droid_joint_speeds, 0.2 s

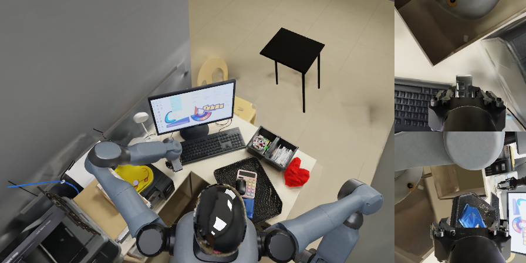R joints -134 -28 -14 123 -26 -29 76, 104 -262 108, 55 64 -54, 45 32 84, 80. L joints 132 49 -73 -103 6 -2 52, 453 220 63, 13 6 -99, -44 90 0, 37. Camera -118 44 1400, 52 3 -85, 5 -100 -1

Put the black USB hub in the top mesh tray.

[0.00, 0.00, 0.00, 0.00, 0.00, 0.00, 0.00, 0.22, -0.07, -0.02, -0.01, -0.03, -0.03, -0.03, 0.05, 0.80]
